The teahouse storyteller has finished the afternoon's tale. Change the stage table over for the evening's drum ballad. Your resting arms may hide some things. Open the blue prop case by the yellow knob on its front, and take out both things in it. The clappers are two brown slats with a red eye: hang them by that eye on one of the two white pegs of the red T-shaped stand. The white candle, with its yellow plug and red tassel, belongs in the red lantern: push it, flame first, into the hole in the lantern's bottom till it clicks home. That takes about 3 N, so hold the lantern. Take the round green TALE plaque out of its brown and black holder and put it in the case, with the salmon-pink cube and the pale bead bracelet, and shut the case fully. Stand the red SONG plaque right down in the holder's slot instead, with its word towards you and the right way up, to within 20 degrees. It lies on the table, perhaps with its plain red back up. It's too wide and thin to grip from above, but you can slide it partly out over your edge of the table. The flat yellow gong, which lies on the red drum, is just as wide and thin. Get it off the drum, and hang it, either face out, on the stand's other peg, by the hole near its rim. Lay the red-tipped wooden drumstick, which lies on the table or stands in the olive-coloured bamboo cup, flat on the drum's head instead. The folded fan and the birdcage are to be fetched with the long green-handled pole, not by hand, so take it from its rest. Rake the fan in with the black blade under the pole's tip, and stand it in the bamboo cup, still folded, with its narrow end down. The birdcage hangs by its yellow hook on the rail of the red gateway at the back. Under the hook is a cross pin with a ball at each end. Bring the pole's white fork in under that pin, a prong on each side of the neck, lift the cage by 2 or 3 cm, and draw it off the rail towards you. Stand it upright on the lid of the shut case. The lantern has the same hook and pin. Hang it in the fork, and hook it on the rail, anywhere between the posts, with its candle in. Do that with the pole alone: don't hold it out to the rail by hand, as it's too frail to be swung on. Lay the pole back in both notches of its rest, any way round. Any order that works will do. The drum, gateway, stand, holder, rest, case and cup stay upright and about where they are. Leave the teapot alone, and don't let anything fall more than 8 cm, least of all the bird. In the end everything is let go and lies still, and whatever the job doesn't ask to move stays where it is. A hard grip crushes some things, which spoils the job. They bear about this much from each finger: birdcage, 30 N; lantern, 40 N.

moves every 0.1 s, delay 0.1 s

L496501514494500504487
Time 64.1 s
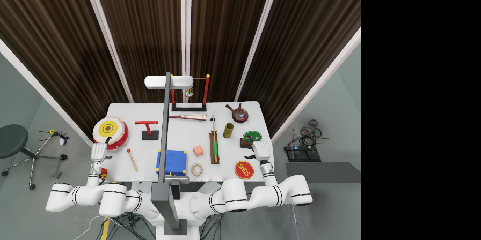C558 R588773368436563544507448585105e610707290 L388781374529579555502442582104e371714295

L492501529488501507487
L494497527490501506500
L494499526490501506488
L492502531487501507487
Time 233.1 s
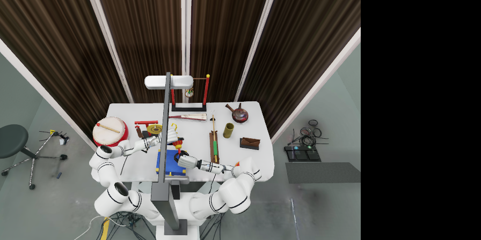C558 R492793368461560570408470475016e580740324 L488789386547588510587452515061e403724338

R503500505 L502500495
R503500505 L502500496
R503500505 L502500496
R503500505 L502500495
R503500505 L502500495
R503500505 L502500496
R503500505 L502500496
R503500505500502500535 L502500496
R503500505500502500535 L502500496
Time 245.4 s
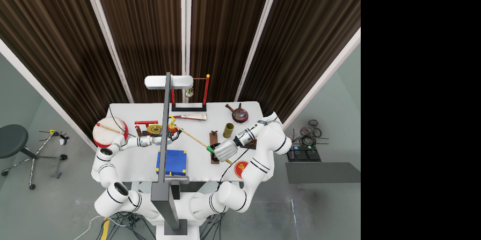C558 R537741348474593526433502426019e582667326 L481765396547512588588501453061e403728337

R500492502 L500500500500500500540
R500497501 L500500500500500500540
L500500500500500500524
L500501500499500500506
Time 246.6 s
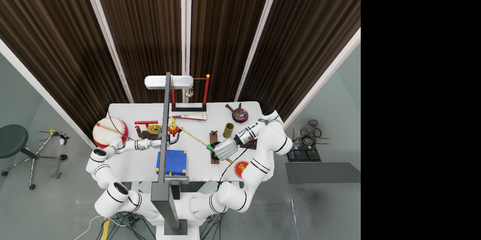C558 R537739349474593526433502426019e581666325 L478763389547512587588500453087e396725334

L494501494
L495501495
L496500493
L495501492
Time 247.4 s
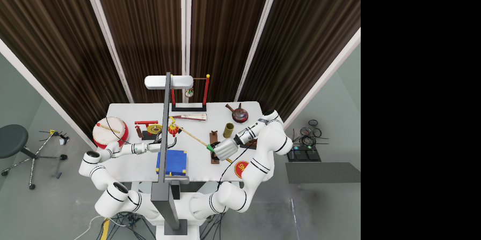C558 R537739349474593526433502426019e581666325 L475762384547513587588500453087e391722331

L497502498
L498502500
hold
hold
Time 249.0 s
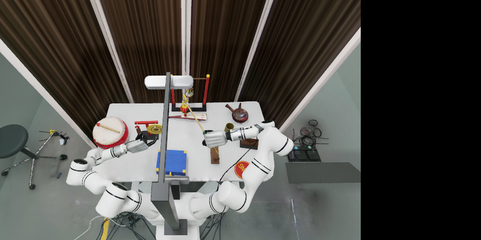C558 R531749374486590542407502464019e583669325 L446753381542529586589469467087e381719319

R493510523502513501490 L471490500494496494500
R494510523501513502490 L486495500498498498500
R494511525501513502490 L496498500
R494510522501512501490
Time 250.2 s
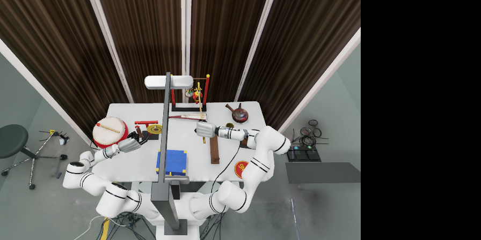C558 R526757393499587549400500499019e584673328 L438751381540531586589463472087e379718317

R498503506500503501490
R498503505500503501490
R500502503
hold
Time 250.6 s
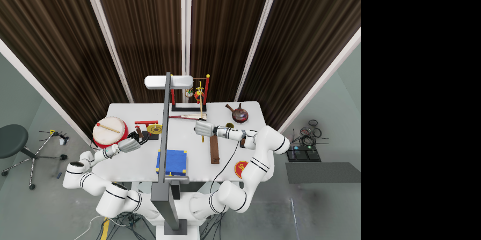C558 R525758395501587549400499503019e583673329 L438751381540531586589463472087e379718317

hold
hold
hold
hold
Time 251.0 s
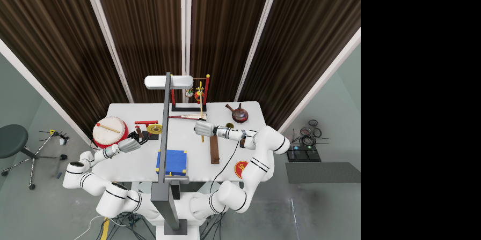C558 R525758395501587549400499503019e583674329 L438751381540531586589463472087e379718317

hold
R500501507501500500490
R500503514
R500502518501500499490
R499501518
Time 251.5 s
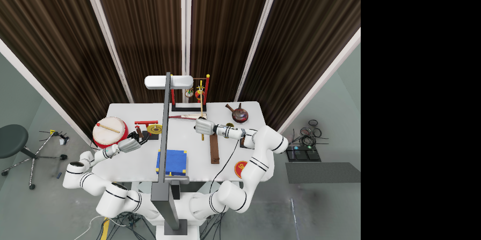C558 R526759400501587550400499504019e582676331 L438751381540531586589463472087e379718317

R499501519
R499501519
R500501518
R500502518
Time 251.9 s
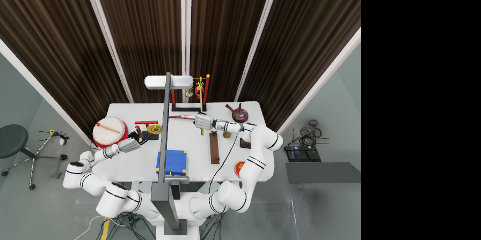C558 R526759408501586550400499504019e580679335 L438751381540531586589463472087e379718317

R500508512
R499513505
R500517500
R501517500
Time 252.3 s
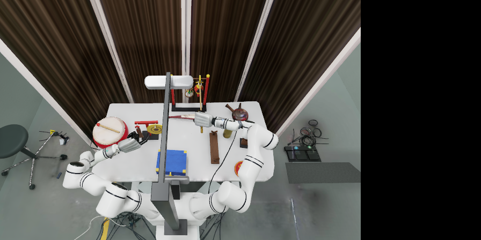C558 R526763411501586550400500503019e579684337 L438751381540531586589463472087e379718317

R501516500
R500515500
R500514497
R500513493
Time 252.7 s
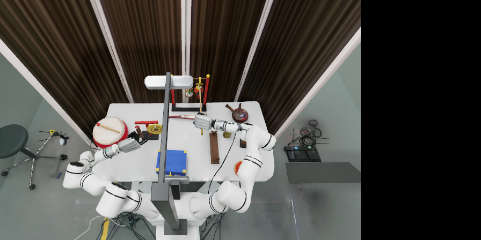C558 R526769411501586551400500503019e579688338 L438751381540531586589463472087e379718317

R500508486
R500503483
R501499485
R502499493
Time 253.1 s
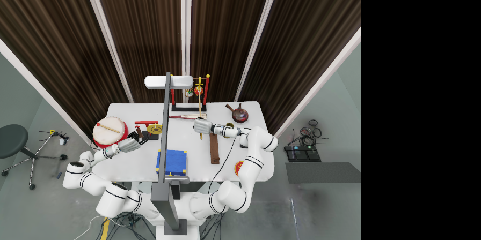C558 R525771404501586551400500503019e581688337 L438751381540531586589463472087e379718317

R502500494
R502500493
R501500492
R501500493
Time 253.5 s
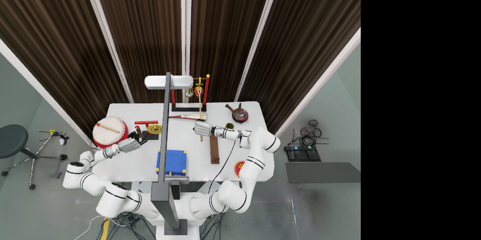C558 R525771401501586550400500503019e582687336 L438751381540531586589463472087e379718317

R501500493
R502500493
R502500495
R501500498
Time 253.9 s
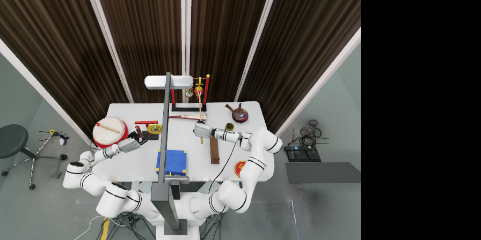C558 R525771399501586550400500503019e583686335 L438751381540531586589463472088e379718317

hold
hold
hold
R500493487499500500490
R498487473498499500490
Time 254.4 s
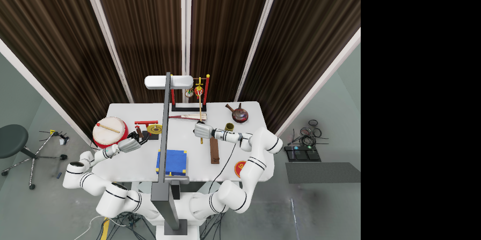C558 R525770396501587550400500503019e584684333 L438751381540531586589463472088e379718317

R497484468497499500490
R500490481
R496511492496500499490
R490528495494499499490
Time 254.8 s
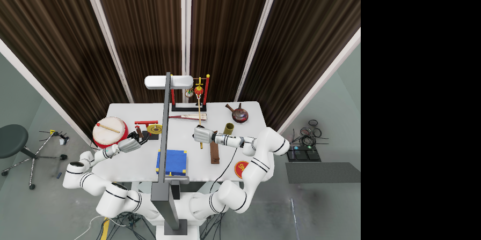C558 R523767388501588547400500502019e585680331 L438751381540531586589463472088e379718317

R488529494493499500490
R491528504495499500490
R492531513496499500490
R491533514496499500490
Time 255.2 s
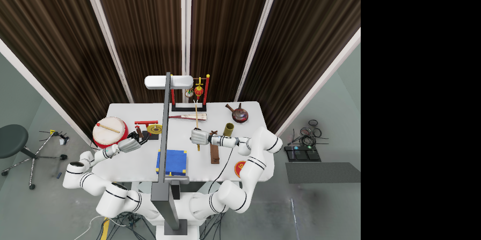C558 R520779390500592540400500501019e582687336 L438751381540531586589463472088e379718317

R493521507
R495519511
R496524519
R496527520
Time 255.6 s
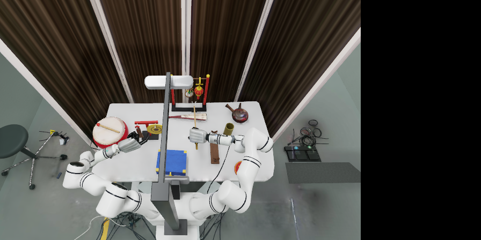C558 R518789397500592538400499501019e578697340 L438751381540531586589463472088e379718317

R496519512
R497515510
R497514512
R498514510
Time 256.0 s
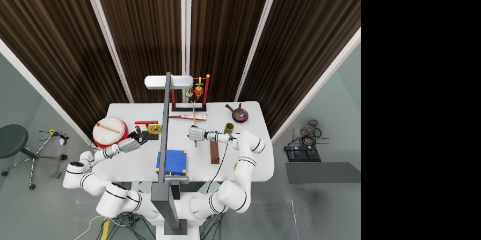C558 R517795404500593538400499501019e573706343 L438751381540531586589463472088e379718317

R498511507
R499510506
R499508505
R499507503
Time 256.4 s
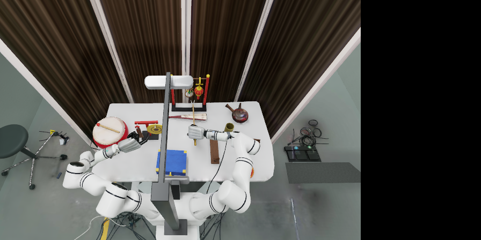C558 R516798407500592538400499501019e570712343 L438751381540531586589463472088e379718317

R499507503
R500507503
R500507503
R500505501
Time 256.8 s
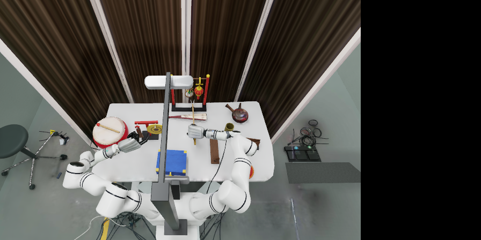C558 R516800409500592538400499501019e569715344 L438751381540531586589463472088e379718317

R500504499
R500502498
R501502498
R501502499
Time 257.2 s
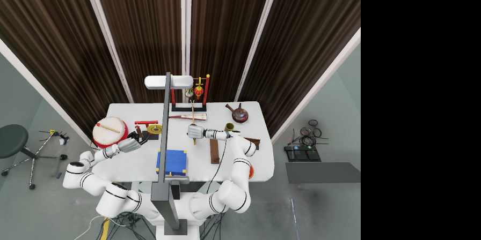C558 R516801409499593538400499501019e568716343 L438751381540531586589463472088e379718317

hold
hold
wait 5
R500507500
R499515500
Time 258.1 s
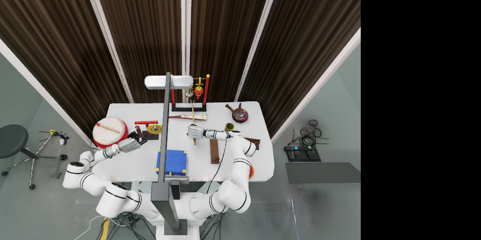C558 R516802409500592538400499501019e568718343 L438751381540531586589463472088e379718317

R499518496
R498516493
R499509490
R500503487
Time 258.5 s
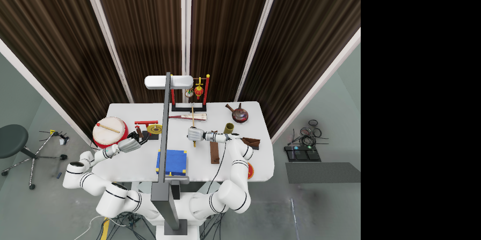C558 R516809406500593538400500500019e568722342 L438751381540531586589463472088e379718317

R500499485
R500498484
R500499477
R500498472
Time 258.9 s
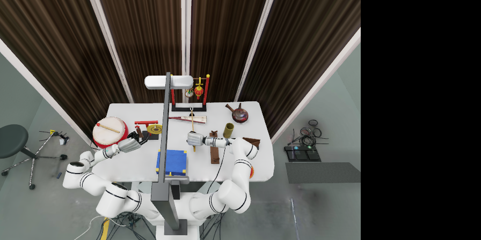C558 R515809398500592538400500499019e572718341 L438751381540531586589463472088e379718317

R500498469
R500498469
R500499469
R499499468
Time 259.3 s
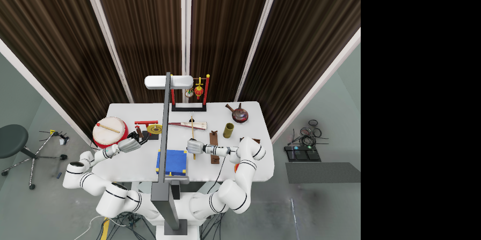C558 R515809384500592538400500499019e579715338 L438751381540531586589463472088e379718317

R499499468
R499499468
R500499474
R500499480
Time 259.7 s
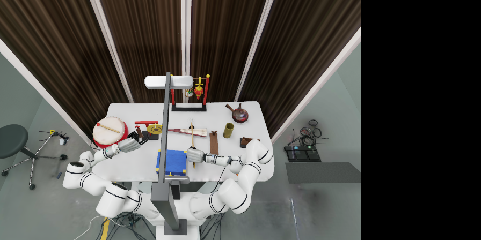C558 R514809371500593538400500499019e585714335 L438751381540531586589463472088e379718317

R500493498
R500486512
R500473517
R499465512
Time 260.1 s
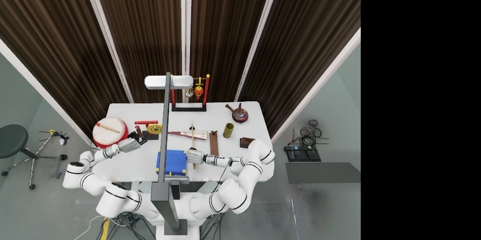C558 R514803372500593537400500500019e586711334 L438751381540531586589463472088e379718317

R500477507
R501492504
hold
hold
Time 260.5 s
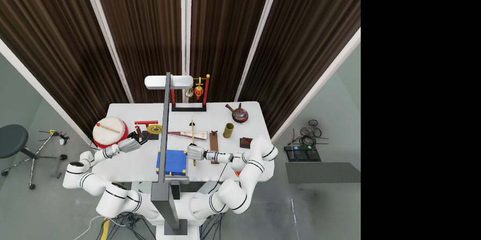C558 R514798373500593538400500500019e586703335 L438751381540531586589463472088e379718317

hold
R496486513502500500490
R493473525503500500490
R492465533505500500490
R493466532505500500490
R492467532505501500490
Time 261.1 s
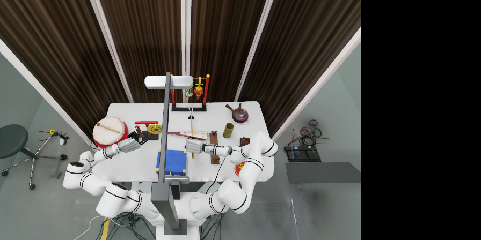C558 R511786384500591541400499501019e583696337 L438751381540531586589463472088e379718317

R492467533506501500490
R492466532506501500490
R493466532505501500490
R495479519503500500490
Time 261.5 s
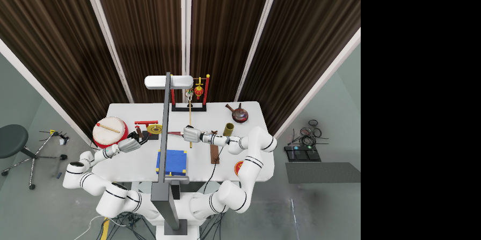C558 R508773397500588547400499503019e580689338 L438751381540531586589463472088e379718317

R498493507
hold
hold
hold
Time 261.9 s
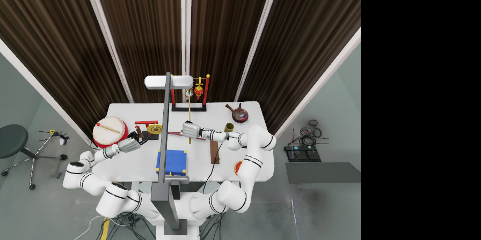C558 R508771399500587549400499502020e578687339 L438751381540531586589463472088e379718317

hold
R500500507
R500500514501500500490
R500499518
R499500517
R499499517
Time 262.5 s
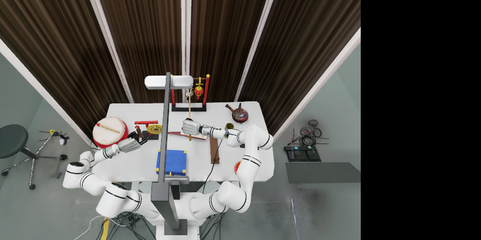C558 R508771406501587549400499503020e576688340 L438751381540531586589463472088e379718317

R499500516
R499495513
R499491509
R499486504
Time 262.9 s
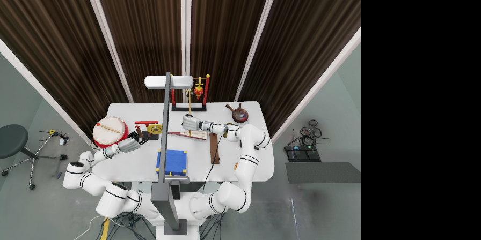C558 R508770411500587549400499502020e573688341 L438751381540531586589463472088e379718317

R501484502
R501483501
R501483501
R500483500
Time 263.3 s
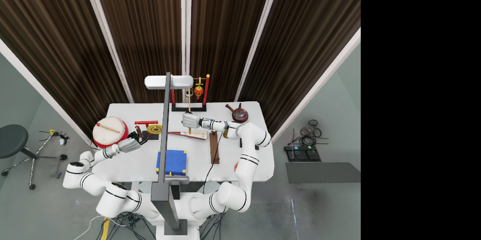C558 R508763411500587549400499502020e573684340 L438751381540531586589463472088e379718317

R500484500
R501489491
R501494482
R500496478
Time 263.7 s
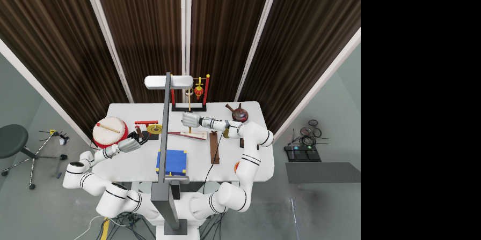C558 R508759407501587549400500501020e575679338 L438751381540531586589463472088e379718317

R501496478
R501497479
R501498483
R500498487
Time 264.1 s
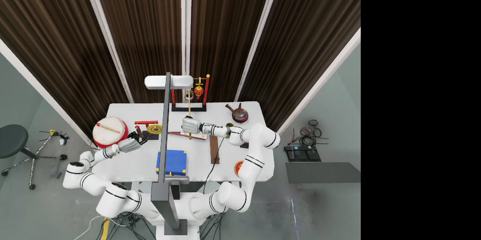C558 R508759398501587549400500502020e578676335 L438751381540531586589463472088e379718317

R500498494
R500498495
R501498494
R500498493
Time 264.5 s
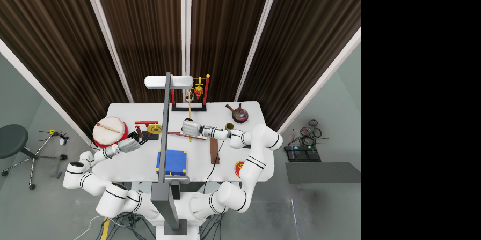C558 R508759395501587549400500502020e580675333 L438751381540531586589463472088e379718317

R500498494
R500498493
R500498494
R500498496
